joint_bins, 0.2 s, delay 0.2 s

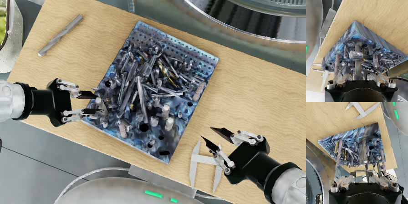R joints 52 18 -92 140 -93 30 -5, 329 -33 491, 31 64 -70, -90 44 1, 23. L joints 149 -11 -91 -128 130 -19 -25, 326 204 396, 35 -60 -72, 86 51 0, 25. Camera 202 34 1221, 20 7 -98, 34 -94 0

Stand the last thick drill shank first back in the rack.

128 128 128 128 128 128 128 63 126 120 123 126 130 125 118 75
